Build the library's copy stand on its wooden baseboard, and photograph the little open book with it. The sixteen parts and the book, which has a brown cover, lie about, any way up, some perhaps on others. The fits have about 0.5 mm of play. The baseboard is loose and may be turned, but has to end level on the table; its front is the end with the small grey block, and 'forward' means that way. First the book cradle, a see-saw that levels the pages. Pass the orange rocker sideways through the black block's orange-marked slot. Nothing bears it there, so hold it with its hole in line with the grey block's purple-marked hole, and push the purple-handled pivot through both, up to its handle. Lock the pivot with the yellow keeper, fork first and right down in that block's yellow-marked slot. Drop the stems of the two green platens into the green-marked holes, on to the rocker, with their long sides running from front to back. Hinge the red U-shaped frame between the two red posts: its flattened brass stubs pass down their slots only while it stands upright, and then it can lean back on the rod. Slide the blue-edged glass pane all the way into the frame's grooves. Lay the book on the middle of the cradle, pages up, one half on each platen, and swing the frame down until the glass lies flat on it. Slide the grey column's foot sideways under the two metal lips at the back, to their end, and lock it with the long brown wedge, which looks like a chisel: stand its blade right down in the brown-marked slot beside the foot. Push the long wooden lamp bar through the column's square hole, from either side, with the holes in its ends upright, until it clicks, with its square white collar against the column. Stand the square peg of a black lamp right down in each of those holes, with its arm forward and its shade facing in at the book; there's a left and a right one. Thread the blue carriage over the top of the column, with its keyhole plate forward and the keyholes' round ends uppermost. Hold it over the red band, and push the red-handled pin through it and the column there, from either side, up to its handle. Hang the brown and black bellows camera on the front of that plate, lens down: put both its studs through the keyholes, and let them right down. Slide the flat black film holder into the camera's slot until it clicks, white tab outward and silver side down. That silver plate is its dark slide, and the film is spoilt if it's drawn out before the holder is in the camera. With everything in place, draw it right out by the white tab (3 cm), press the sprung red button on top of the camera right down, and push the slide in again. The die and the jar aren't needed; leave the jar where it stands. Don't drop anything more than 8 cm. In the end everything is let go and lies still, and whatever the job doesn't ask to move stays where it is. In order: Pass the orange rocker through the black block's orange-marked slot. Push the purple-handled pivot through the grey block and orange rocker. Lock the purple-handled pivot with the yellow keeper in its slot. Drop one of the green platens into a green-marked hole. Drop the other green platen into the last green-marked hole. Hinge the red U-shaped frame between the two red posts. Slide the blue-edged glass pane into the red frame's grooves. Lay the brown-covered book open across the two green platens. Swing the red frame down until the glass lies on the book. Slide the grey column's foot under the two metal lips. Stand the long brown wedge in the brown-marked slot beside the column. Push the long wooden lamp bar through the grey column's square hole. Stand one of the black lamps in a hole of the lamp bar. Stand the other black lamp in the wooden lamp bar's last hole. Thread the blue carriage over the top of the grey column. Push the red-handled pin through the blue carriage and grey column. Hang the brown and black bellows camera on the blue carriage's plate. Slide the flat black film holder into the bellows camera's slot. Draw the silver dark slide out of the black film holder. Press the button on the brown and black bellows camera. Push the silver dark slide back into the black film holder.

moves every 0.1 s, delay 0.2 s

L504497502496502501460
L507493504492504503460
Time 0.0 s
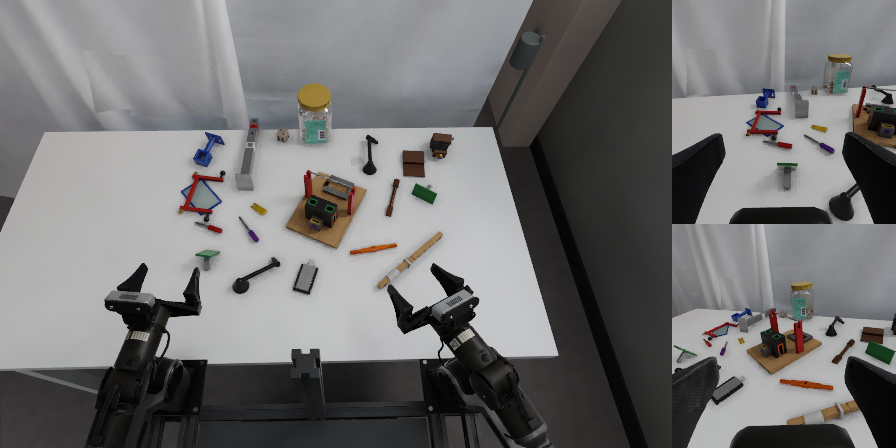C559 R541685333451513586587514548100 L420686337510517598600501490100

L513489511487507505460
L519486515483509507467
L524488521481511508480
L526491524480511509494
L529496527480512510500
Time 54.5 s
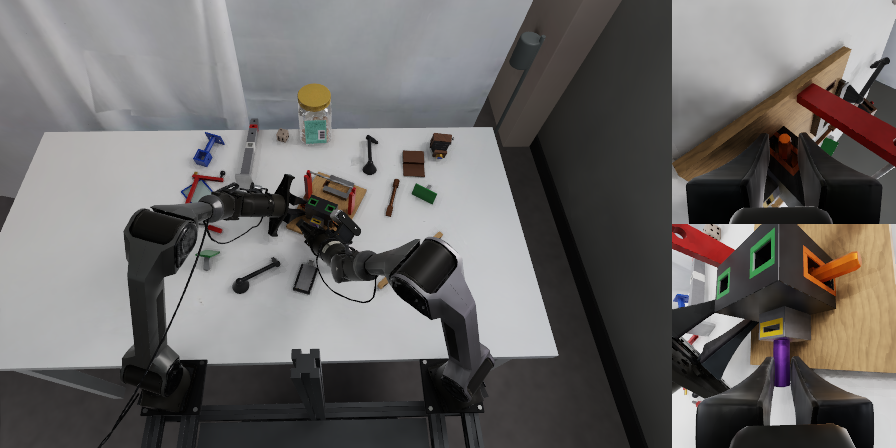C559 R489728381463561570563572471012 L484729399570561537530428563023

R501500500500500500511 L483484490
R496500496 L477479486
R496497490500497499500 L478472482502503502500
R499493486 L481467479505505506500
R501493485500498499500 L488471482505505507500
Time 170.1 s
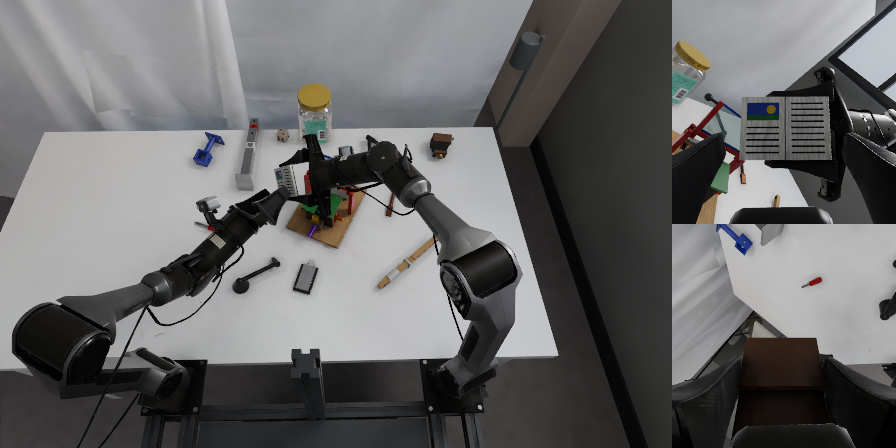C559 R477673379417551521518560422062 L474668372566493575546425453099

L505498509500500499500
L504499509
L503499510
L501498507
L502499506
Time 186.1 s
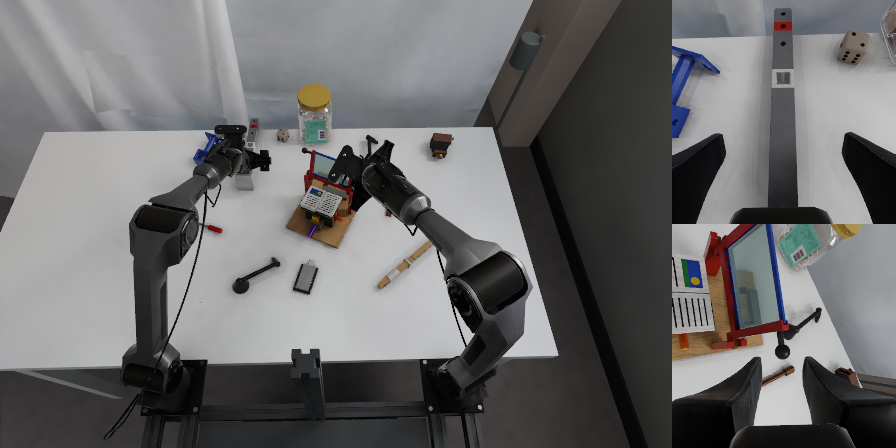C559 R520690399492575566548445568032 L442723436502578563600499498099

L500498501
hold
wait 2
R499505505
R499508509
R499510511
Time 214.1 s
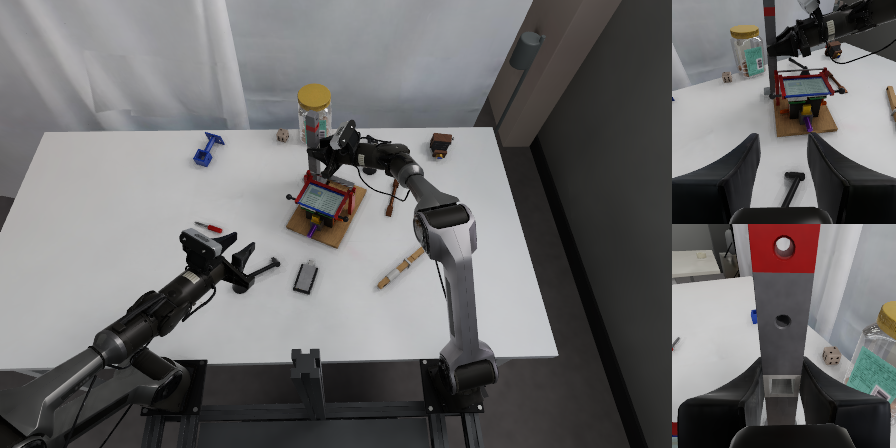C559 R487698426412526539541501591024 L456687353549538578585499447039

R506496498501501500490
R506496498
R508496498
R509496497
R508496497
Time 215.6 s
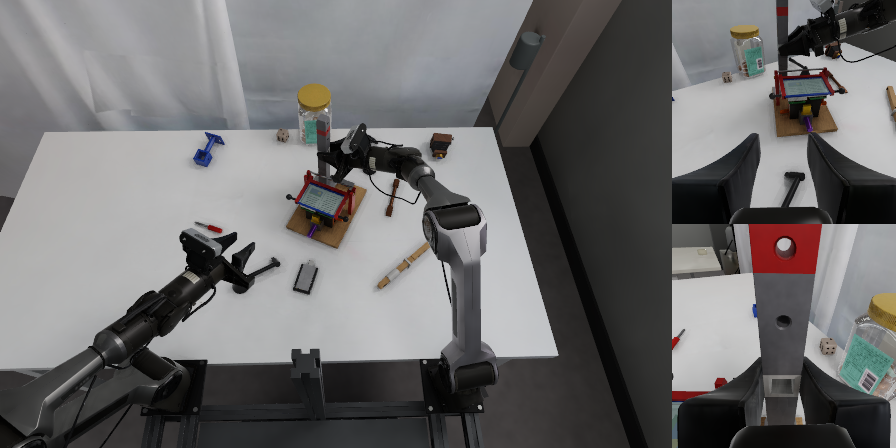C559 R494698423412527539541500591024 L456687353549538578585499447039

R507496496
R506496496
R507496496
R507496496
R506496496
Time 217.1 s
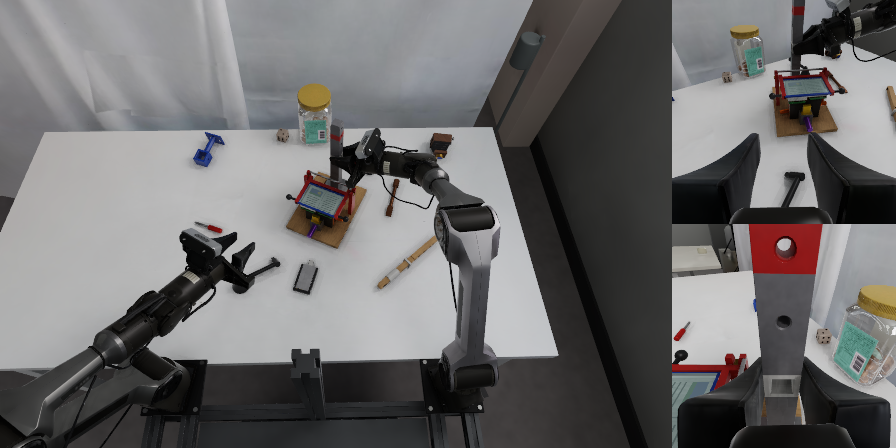C559 R502698419412528540541500591024 L456687353549538578585499447039

R503500498
R502500498
R502500498
R502500498
hold
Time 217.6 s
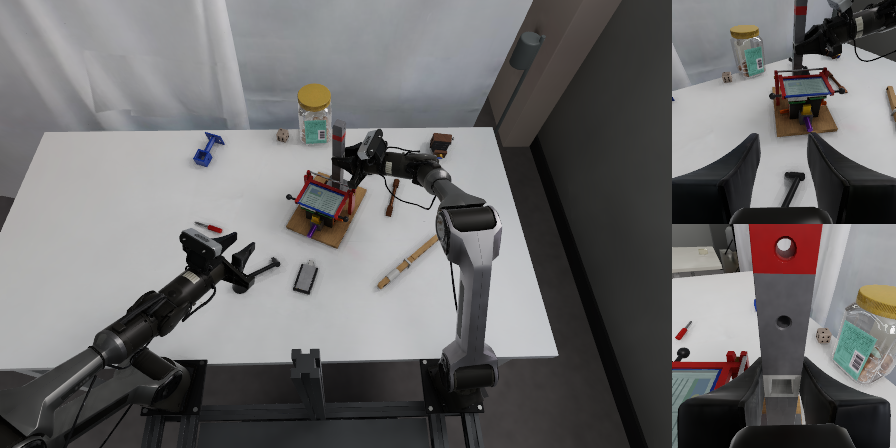C559 R503698419412527539541500591024 L456687353549538578585499447039

hold
hold
R500500500499500500514 L503496498500501501513
R500500500499500500514 L506491497500502502513
R500500500499500500511 L513484491498506503506
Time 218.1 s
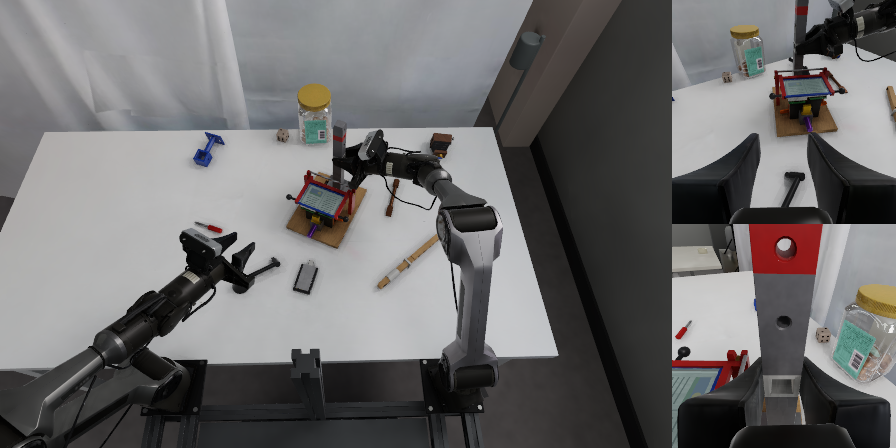C559 R503698419412527540541500591025 L456687353549538578585499447043

R500503500 L521478486497510503500
R505502498 L527476480496514502500
R510500496501499499500 L529477476496516501500
R511500496 L523483481496513500500
R517497492 L525482482496515500500
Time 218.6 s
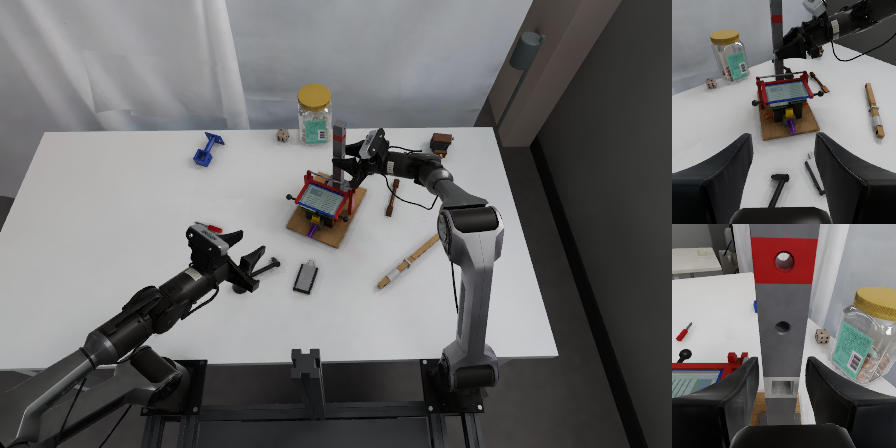C559 R504697418412527540541500591036 L463680349556541572579501438052

R522496488 L529479481495518499500
R518496490 L525482484497516499500
R522505502500505497500 L526480488498515498500
R526514513500511495500 L528478491498515497500
R524516515499512495500 L525481493498513498500
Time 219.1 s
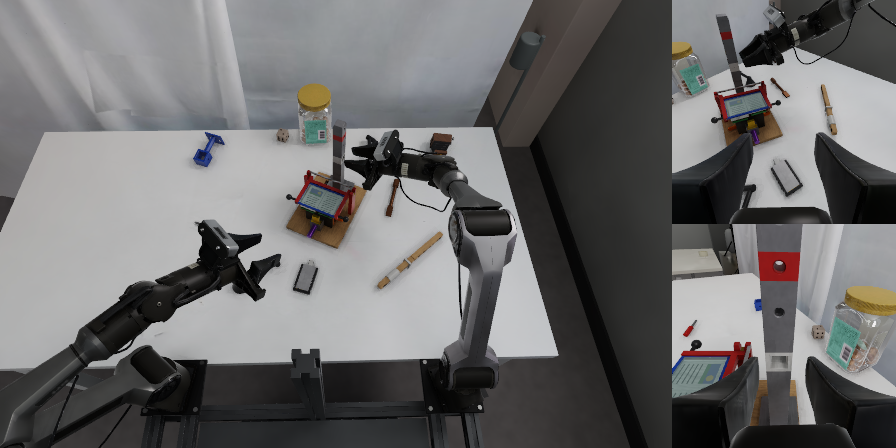C559 R512695416412527540542500591036 L473671342570542558565497424052

R524514523500515494500 L527477497499514496500
R522509528501518495500 L529473501500515495500
R517506526501516496500 L525476502501513495500
R517504526501516496500 L524472504503513493500
R516502526501517496500 L524469507505513492500
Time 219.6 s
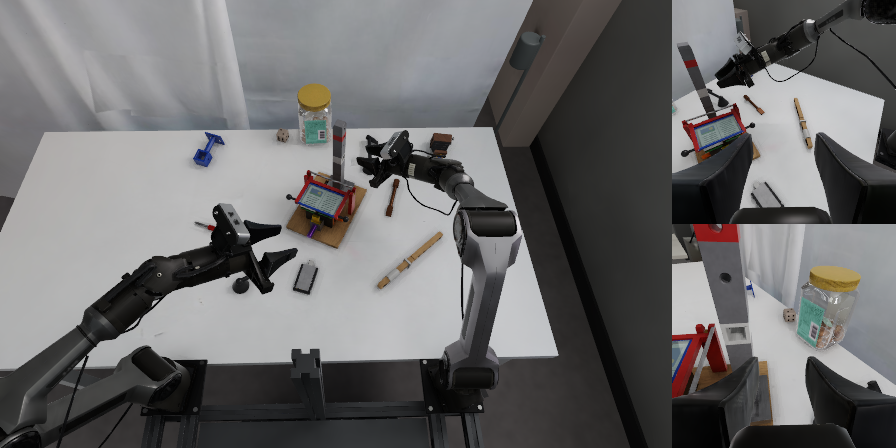C559 R521700422422532554556497583036 L483662341581538545551494414052

R516500526501517496500 L524467508506513491500
R516499525501517496500 L522465510507512490500
R517498524500518497500 L519461511509511488500
R517496523500517497500 L517463510509510488500
R520496523499519497500 L512475505506507492500
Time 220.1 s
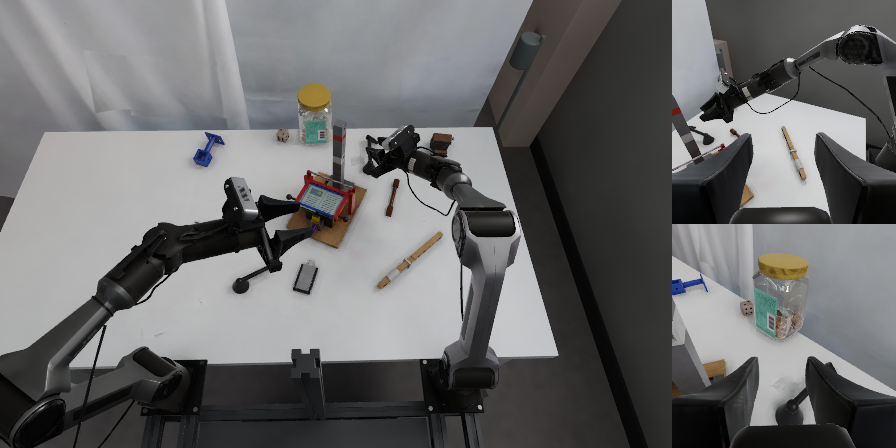C559 R528701432438536570573495568036 L491650346590525537539496408052

R523496523498521497500 L508487501502505496500
R525498521497523497500 L505495498500504498500
R526499518495524497500 L504498498499503499500
R525502513494524497500 L504498498499503499500
R524503508492524498500 L504498498499503499500
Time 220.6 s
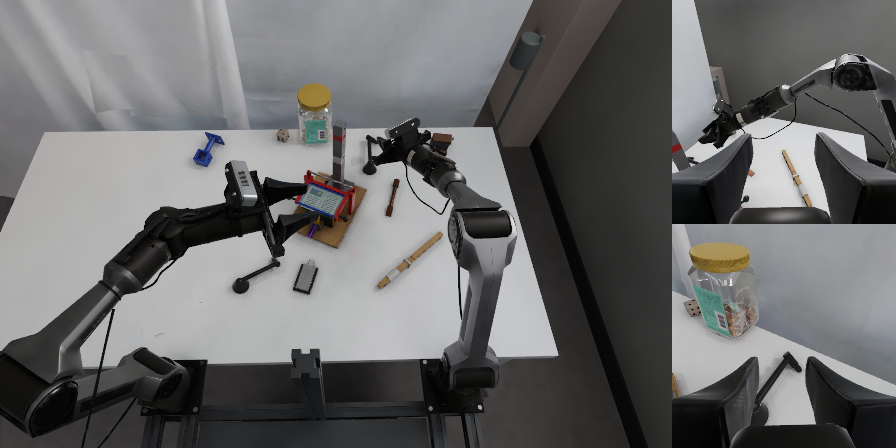C559 R538702440460541582589494546036 L493643349593516534534500406052

R522506502490523498500 L503498498
R520507497489522499500 L502498498
R517509492487521500500
R515511488485520501500
R510513483484518501500
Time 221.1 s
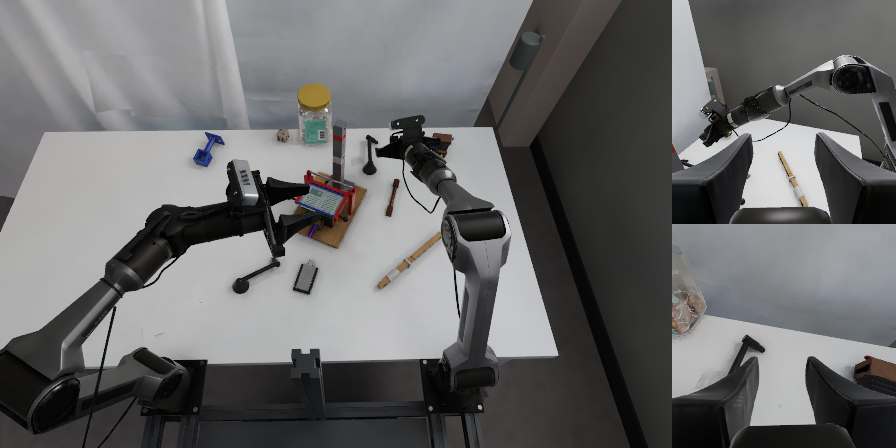C559 R548705441489553584599495516036 L494642348594515531532499405052

R507515478482517502500
R502516473481515502500
R498516469480514502500
R493516465479512503500
R490515462479511504500
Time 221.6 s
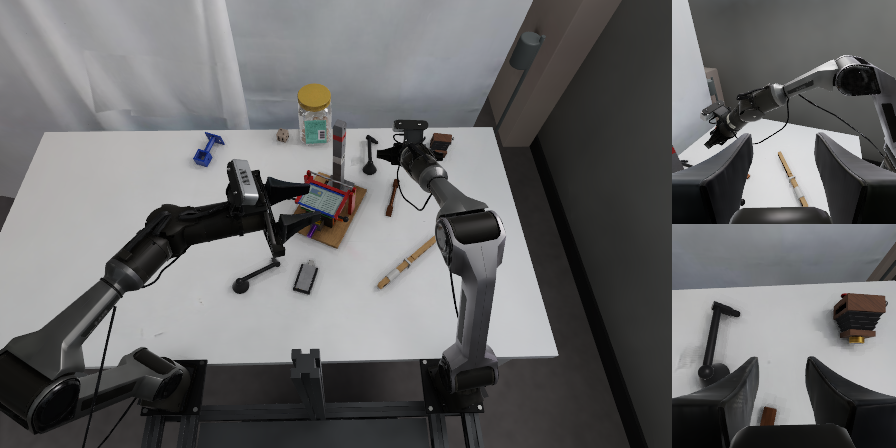C559 R553712432507572569600499491036 L494642348594515531532499405052

R486514459478509504500
R484511461480507504500
R486507469484505503500
R487506475487503502500
R488506479489502502500
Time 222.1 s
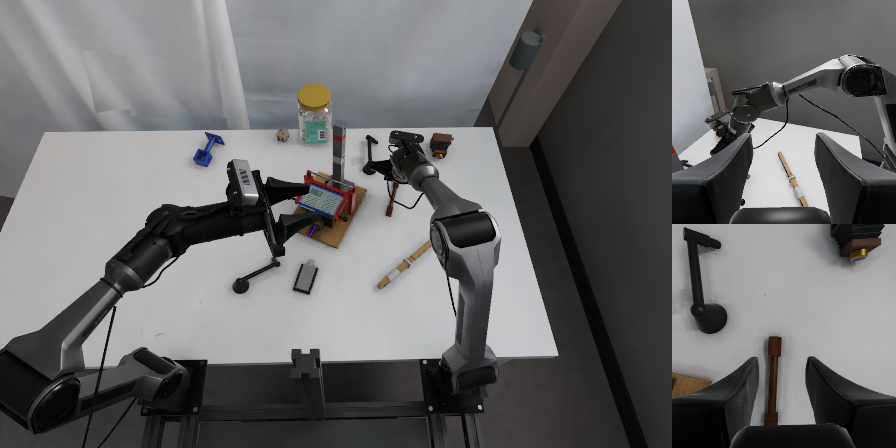C559 R549719417511589545597500476036 L494642348594515531532499405052

R489506481490501502500
R490505484491501501500
R491504487492500501500
R493503490494500500500
R495506494496500500500
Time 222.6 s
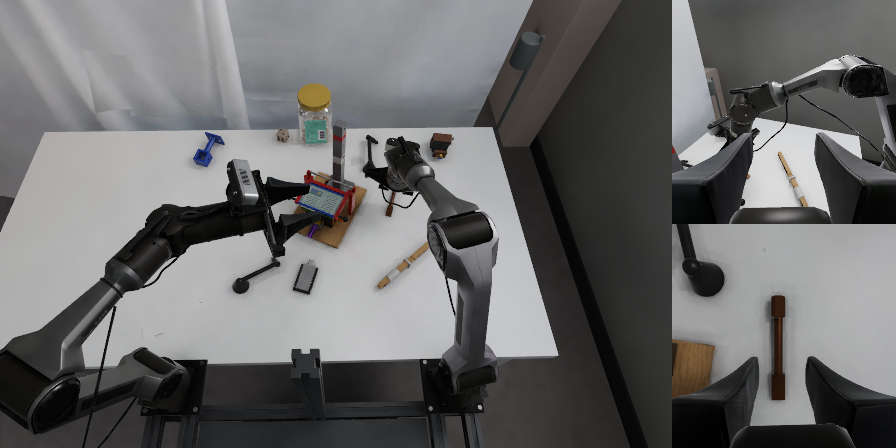C559 R545721409509594533596500472036 L494642348594515531532499405052

R497509496497500500500
R498511498
R499513498497500500500
R499514498497500500500
R498512498
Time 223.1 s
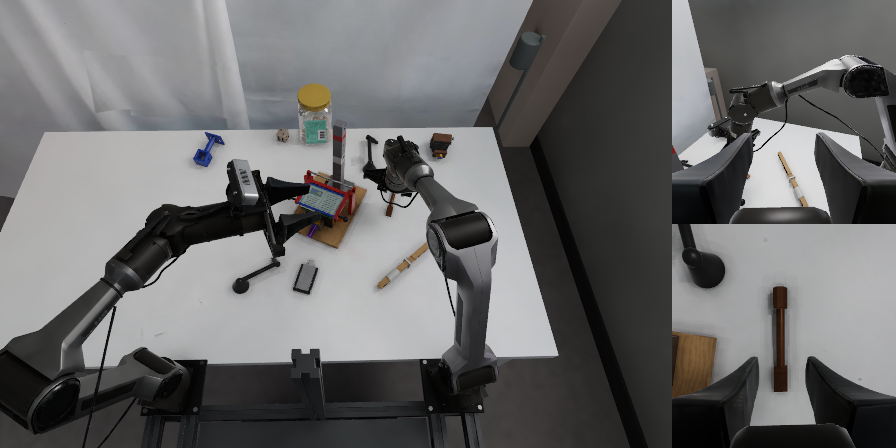C559 R544721408508595530596500472036 L494642348594515531532499405052

R498510498
R499509498
R499509498
R499509498
R499507498
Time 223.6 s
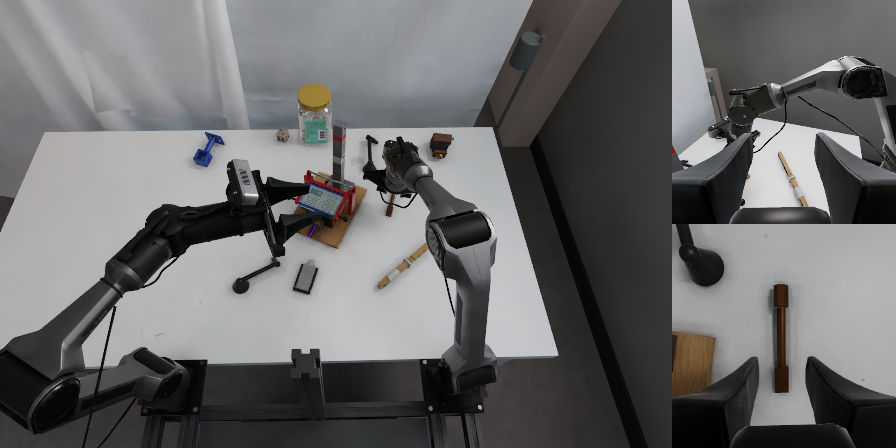C559 R544723407508595530596501472036 L494642348594515531532499405052

R499504499
hold
hold
hold
hold
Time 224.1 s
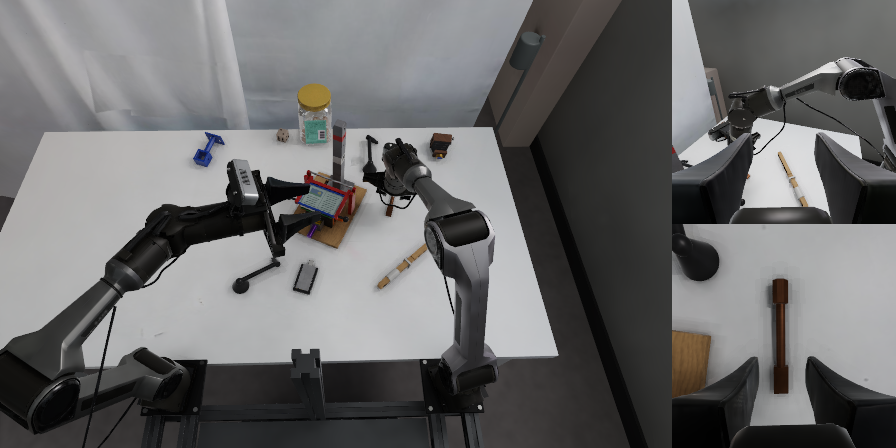C559 R544725407508596528596500472036 L494642348594515531532499405052

R500508502500499500495
R501515504501499501495
R501513504
R502514504
R503513504
R504513504
R504511503
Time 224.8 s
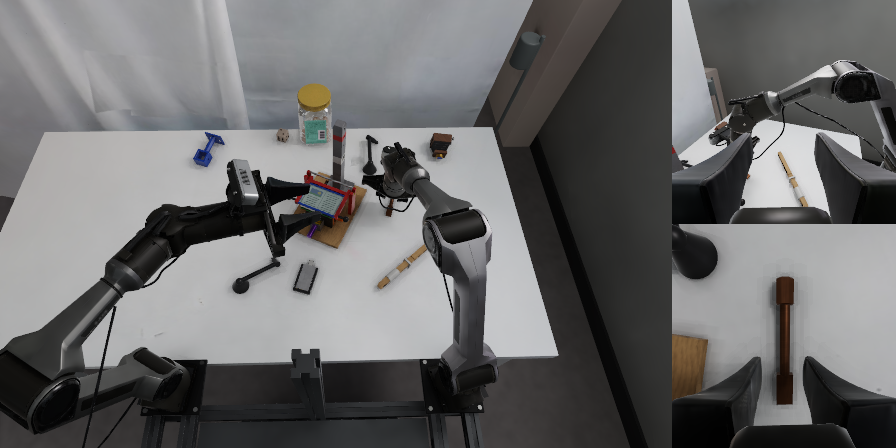C559 R544729408507595529596501473032 L494642348594515531532499405052

R504510503
R504509503
R504508504
R504508504
R503506504
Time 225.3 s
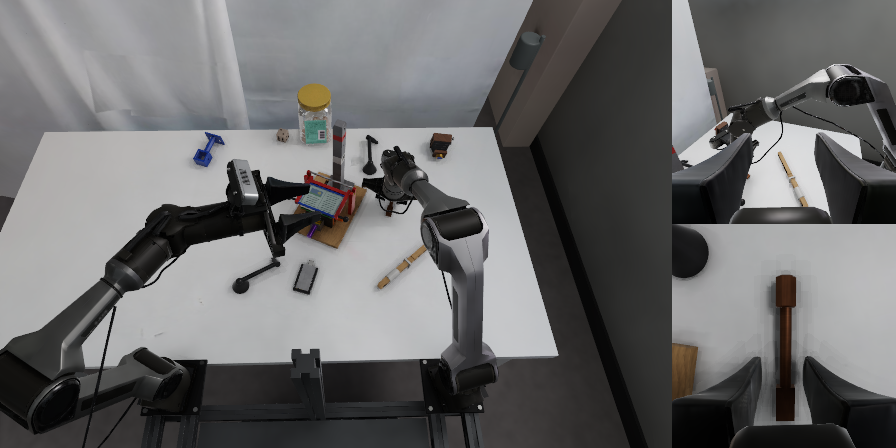C559 R544734409507596529596501473032 L494642348594515531532499405052

R503502504
R503499504
R503497504
R503497504
R503497504
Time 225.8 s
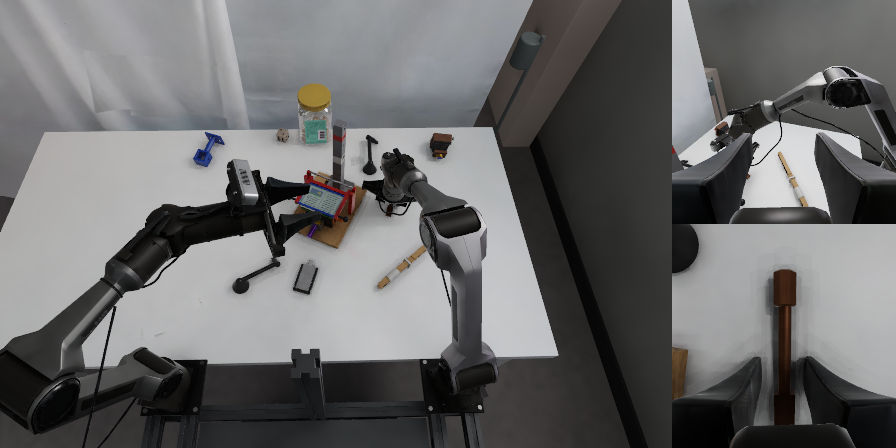C559 R544737409507596528596501472032 L494642348594515531532499405052

R502498504
R501498503
R501499502
hold
hold
R500500500500499500467
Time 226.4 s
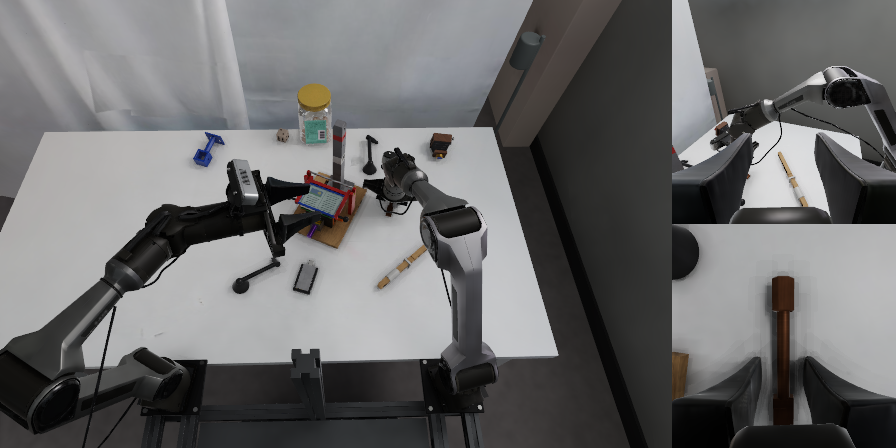C559 R545736410507596529596501472032 L494642348594515531532499405052

R500500500500500500467
R500500500500500500483
R500500500500500500491
R500500500500500500491
R500500500500500500491
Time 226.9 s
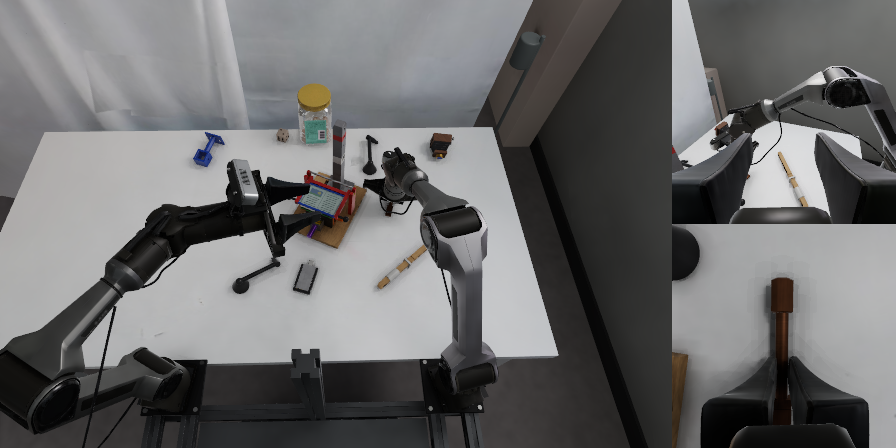C559 R545736410507595529596501473009 L494642348594515531532499405052

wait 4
R500492500
R500484501
R500472500
R501463499
R508457501507498497491
R515456503513495494491
R519460503517492492491
R519464504518490491491
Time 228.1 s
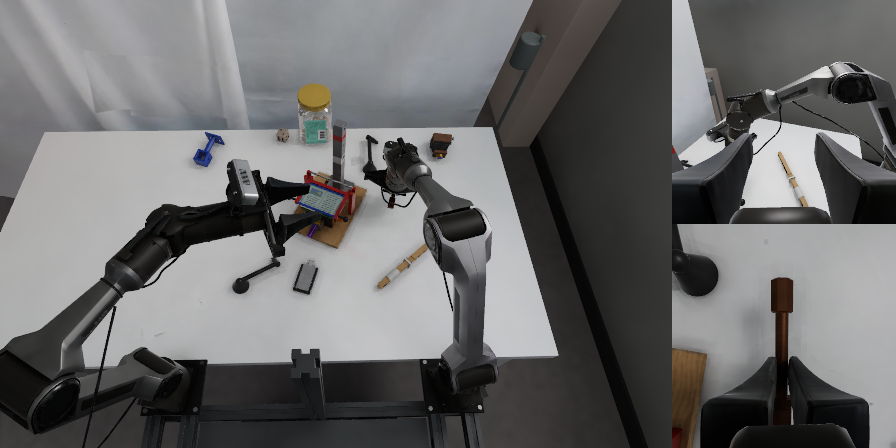C559 R546726412509594533597500475009 L494642348594515531532499405052

R515467503519488492491
R510467501519487492491
R504466499519485494491
R500464497518484495491
R494463497518483496491
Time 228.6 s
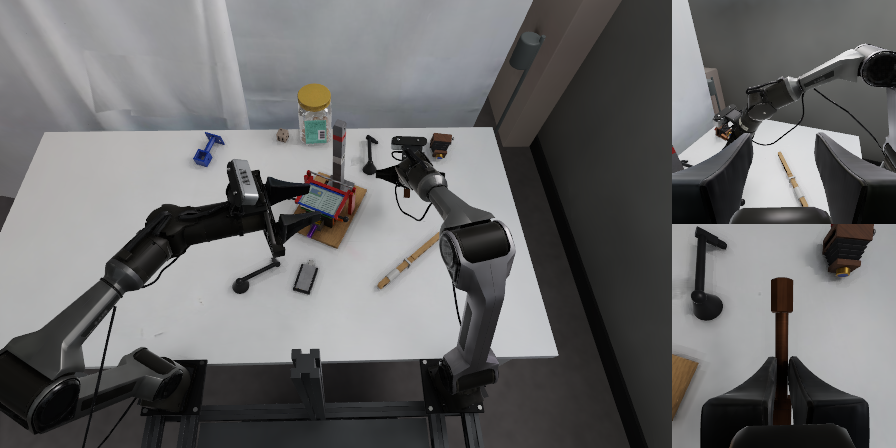C559 R553712413512582556599492491009 L494642348594515531532499405052

R490462496518483497491
R485461494518482498491
R483461492517482499491
R480460489517482501491
R478461487517482501491
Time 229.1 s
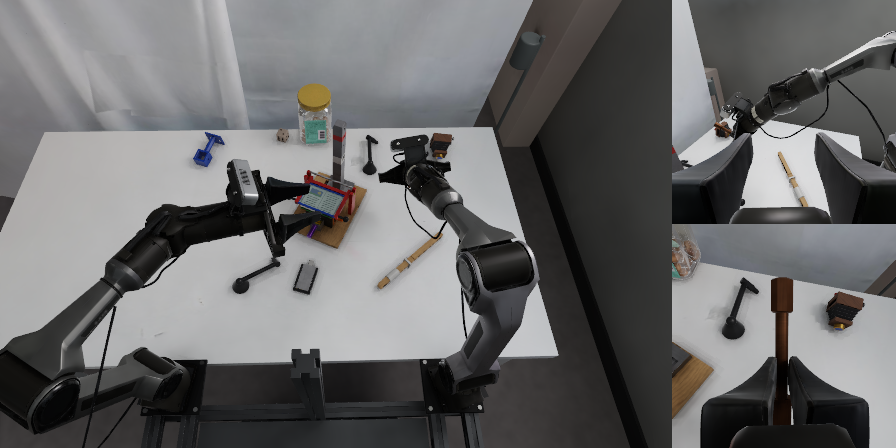C559 R549698412500565576598486512009 L494642348594515531532499405052

R475461484516481501491
R473461482516481501491
R472460479515480502491
R472460477514479502491
R471462472513479503491
